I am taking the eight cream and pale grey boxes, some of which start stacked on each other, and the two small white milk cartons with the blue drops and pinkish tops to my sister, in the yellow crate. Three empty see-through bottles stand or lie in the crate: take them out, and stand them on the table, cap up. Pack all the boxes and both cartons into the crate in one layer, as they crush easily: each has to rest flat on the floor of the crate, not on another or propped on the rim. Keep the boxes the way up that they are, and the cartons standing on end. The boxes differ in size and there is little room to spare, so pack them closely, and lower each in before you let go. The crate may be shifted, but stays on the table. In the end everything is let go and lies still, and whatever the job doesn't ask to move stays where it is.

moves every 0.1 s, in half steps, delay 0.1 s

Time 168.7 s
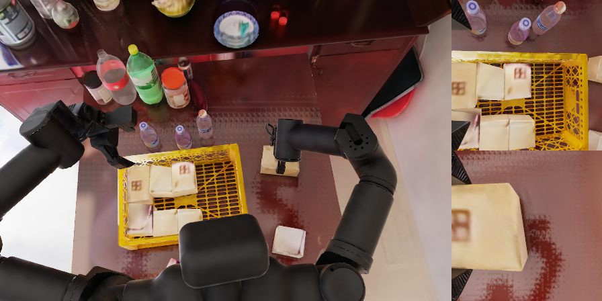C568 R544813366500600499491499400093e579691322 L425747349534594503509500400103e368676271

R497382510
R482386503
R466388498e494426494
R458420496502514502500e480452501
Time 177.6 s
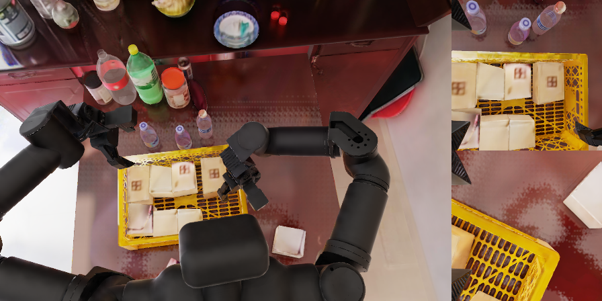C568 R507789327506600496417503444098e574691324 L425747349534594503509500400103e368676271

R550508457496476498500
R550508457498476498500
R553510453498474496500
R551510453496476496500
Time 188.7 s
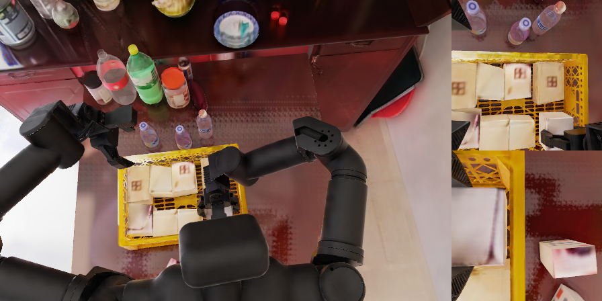C568 R488803311502599483401500488089e559694327 L425747349534594503509500400103e368676271

R500536494
R500528496
R502524496
R500520498
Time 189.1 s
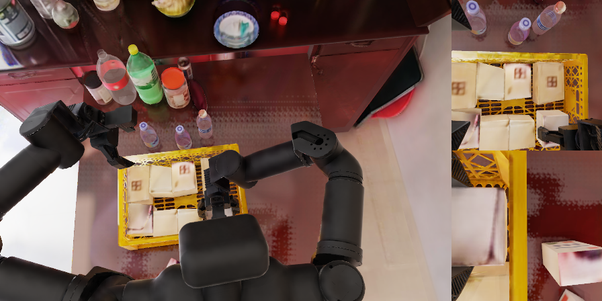C568 R488810311502599483401500488089e558700326 L425747349534594503509500400103e368676271

R500516498
R500514498e506522494
R502514498e508524494
R500512496
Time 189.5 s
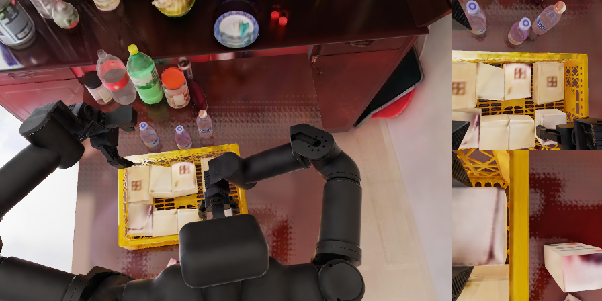C568 R488813311503599483401500488089e558703326 L425747349534594503509500400103e368676271

R500512498
R500508500
R500504498
hold
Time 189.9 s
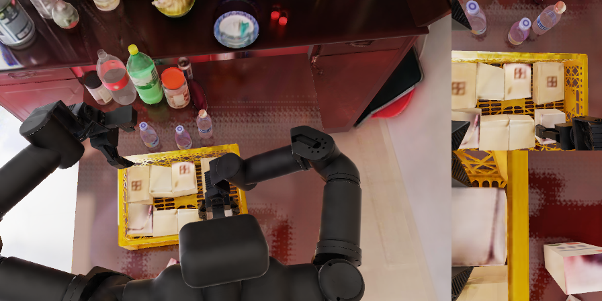C568 R488814311502599483401500488089e558704325 L425747349534594503509500400103e368676271

hold
hold
R500502498500500500514
R500502500500500500506
hold
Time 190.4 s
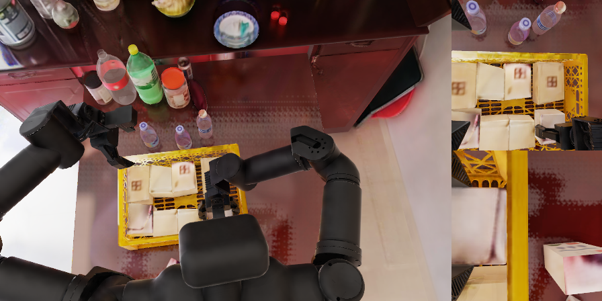C568 R488814311502599483401500488096e558704325 L425747349534594503509500400103e368676271

hold
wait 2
R500482498
R500464498
R500424504
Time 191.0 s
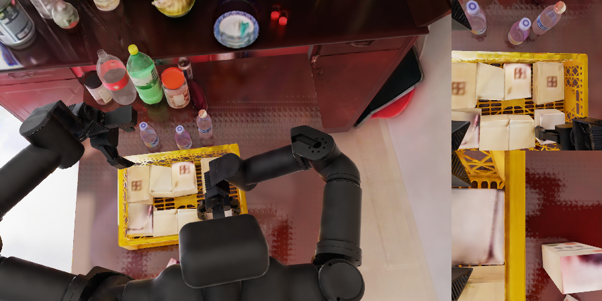C568 R488812310503598483401501488096e559703325 L425747349534594503509500400103e368676271

R500394506
R505390512502504502500
R517400515502508502500
R525428517500524504500
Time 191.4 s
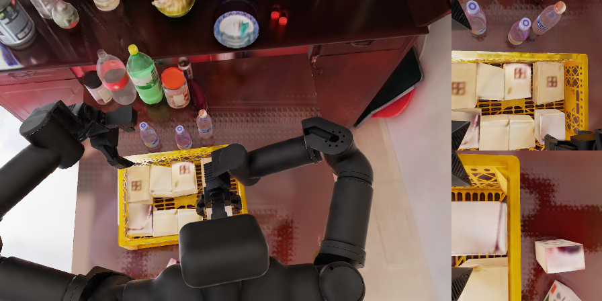C568 R489793310502598482401501490096e565694326 L425747349534594503509500400103e368676271

R525450517498534504500
R533462516496538504500
R535464516498538504500
R537466516498538504500
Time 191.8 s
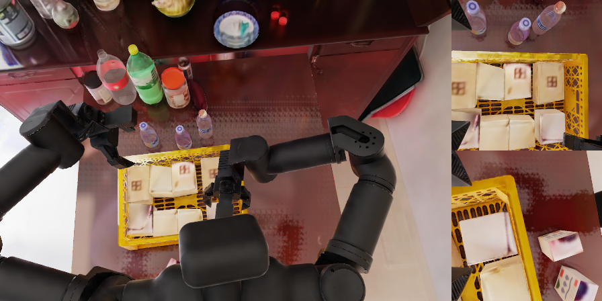C568 R495783314495598480401498514096e578689322 L425747349534594503509500400103e368676271

R537466516498538504500
R539466518498538502500
R539466516498538502500
R537466516498538504500
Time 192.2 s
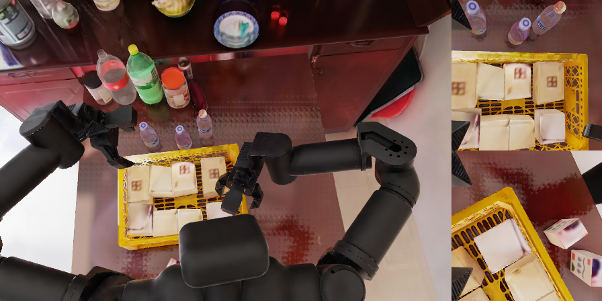C568 R504776317487597480410497544096e592686314 L425747349534594503509500400103e368676271

R539466516496538504500
R539466518498538504500
R537466520498538504500
R537466516498538504500
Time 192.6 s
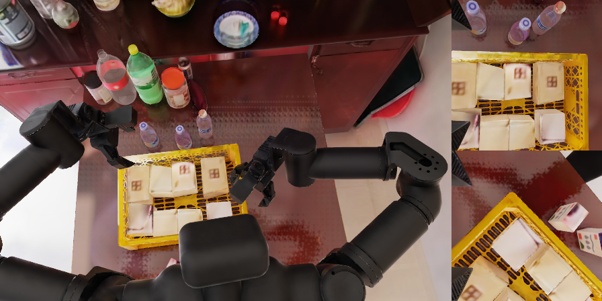C568 R512770320480596482426497567096e603685306 L425747349534594503509500400103e368676271

R539466518498538504500
R539466518498538504500
R539466520498540502500
R539466518498538502500
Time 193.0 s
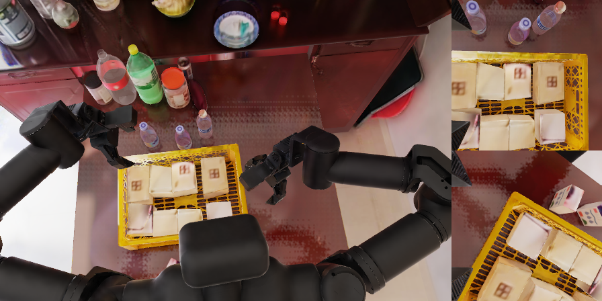C568 R519764323474595485445498584096e610684297 L425747349534594503509500400103e368676271

R537466518500538504500
R539466518498538504500
R539466518498538504500
R539466520500538504500
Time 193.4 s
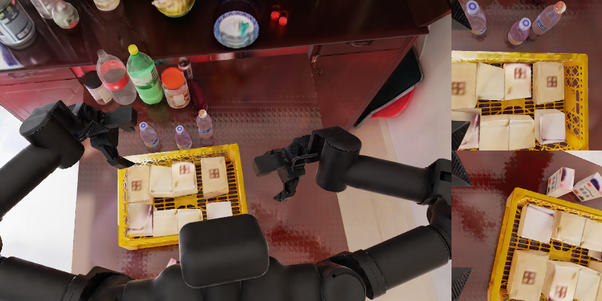C568 R528757327468594492475500597096e616682288 L425747349534594503509500400103e368676271

R539466518498538502500
R523478513500522500500
R508490508
R502498500
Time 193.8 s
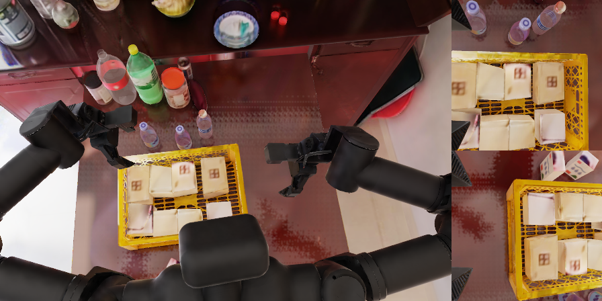C568 R532753329466594497490500600096e619682283 L425747349534594503509500400103e368676271

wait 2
L504504496500504500500e500502500
L517518489500514504500e502504506
L533538474500530506500e505508516
L552554455498546508500e509512524
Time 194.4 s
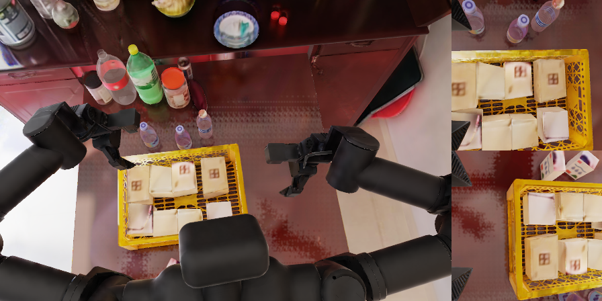C568 R533753329466594497491500600096e619682283 L427749348532595501502501400103e369676272

L564572433495558512500e512518533
L575584412493570510500e516524539
L576590388492580508500e520530541
L569592365490588507500e522536541
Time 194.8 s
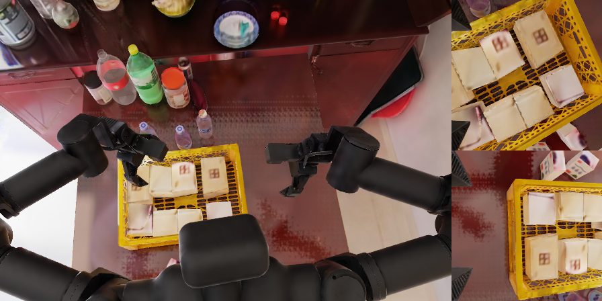C568 R533753329466594497491500600096e619682283 L440763335523597488457499410103e372680278

L564588347488592505500e526542543
L555580337486594503500e528546542
L539568334486596499500e528550540
L525556339486594495500e528552534
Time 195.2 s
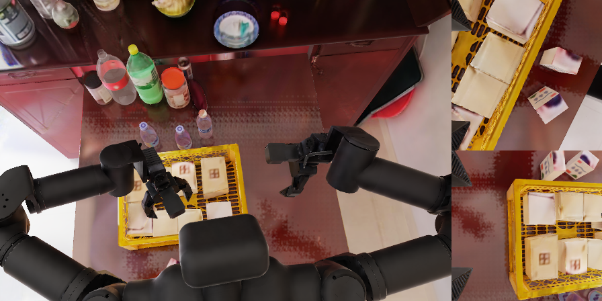C568 R533753329466594497491500600096e619682283 L451779305505596473410492458103e376688286

L512544350486586495500e529552528
L505534366488578493500e527550523
L502526388490570491500e525544517
L499518410492556492500e519538513
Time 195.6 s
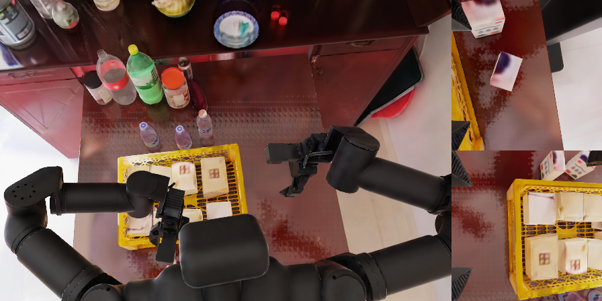C568 R533753329466594497491500600096e619682283 L453788275488594468403496524103e382698292

L497510436496540492500e514528507
L498506462496524496500e508516504
L499502484498510500500e506508504
L500502496
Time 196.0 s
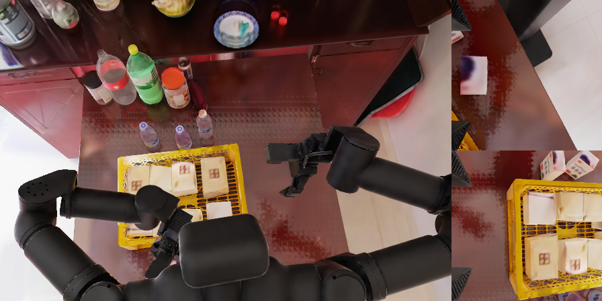C568 R533753329466594497491500600096e619682283 L453790267485594469410500543103e384702293

hold
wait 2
L500512498500500500494
L500524500500500500494
L500528498498500500491
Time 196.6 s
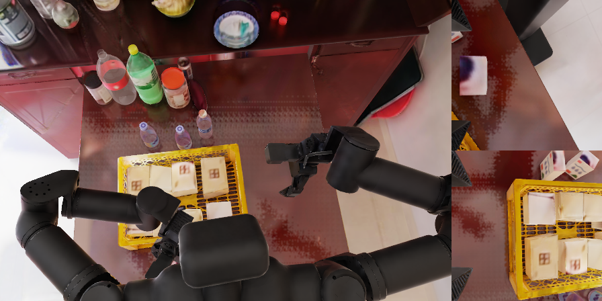C568 R533753329466594497491500600096e619682283 L453792267485594470410500543100e385704293

L500528498498500500494
L500526498
L500522498
L500518498
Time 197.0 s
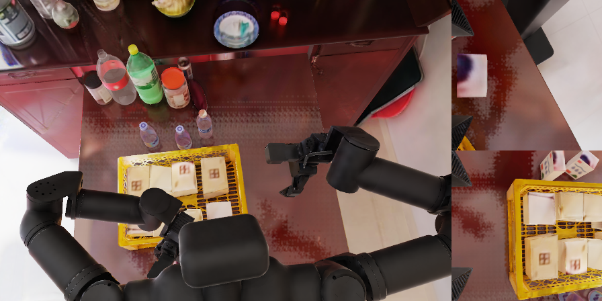C568 R533753329466594497491500600096e619682283 L453797267485594469410500543094e386706294

L500518498
L500518498
L500516498
L500514498
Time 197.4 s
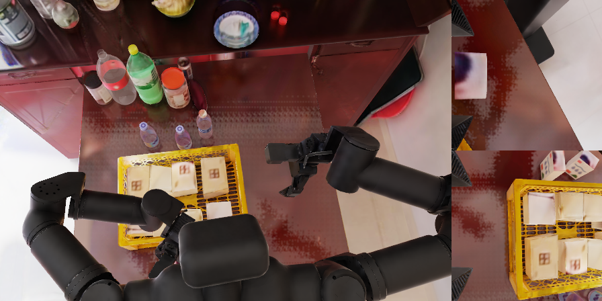C568 R533753329466594497491500600096e619682283 L453801267485594469410500543094e387708294

L500512498
L500512498
L500510498
L498510498
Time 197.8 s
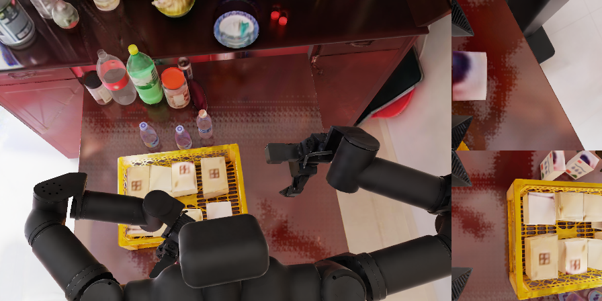C568 R533753329466594497491500600096e619682283 L453803267485594469410500543094e387709294

L500510500
L500510500
L500510498
L500510498
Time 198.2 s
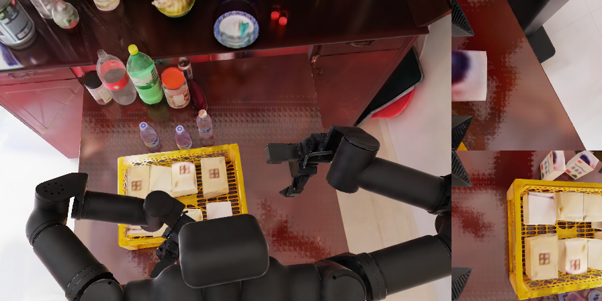C568 R533753329466594497491500600096e619682283 L453805267485594469410500543094e388710294

L500510498
L500510500
L500510498
L500510498
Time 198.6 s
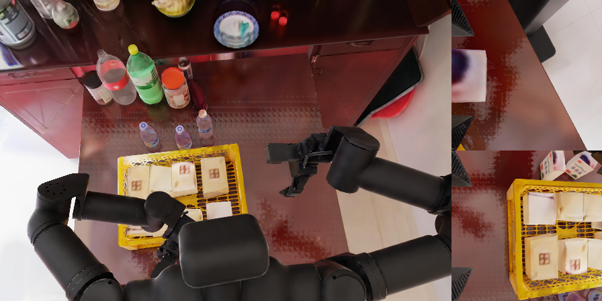C568 R533753329466594497491500600096e619682283 L453806267485594469410500543094e388710294

L500506498
hold
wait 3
L500500500500498500494
L500500500500498500494
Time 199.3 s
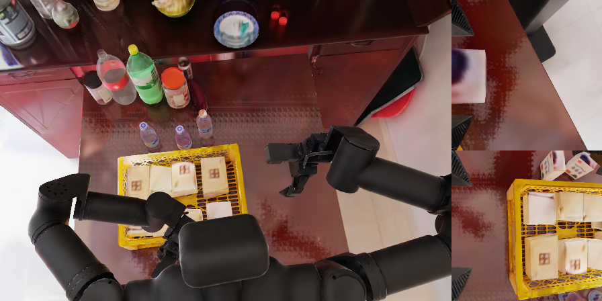C568 R533753329466594497491500600096e619682283 L453807267485594469410500543094e388711294

L500500500500500500487
L500500500500500500487
L500500500500500500487
L500500500500500500487
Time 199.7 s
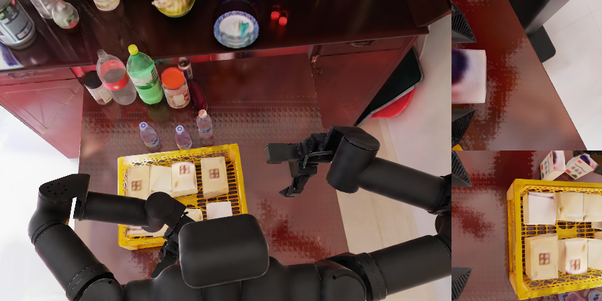C568 R533753329466594497491500600096e619682283 L453807267485594469409500543080e388711294

L500500500500500500487
L500500500500500500487
L500500500500500500487
L500500500500500500487
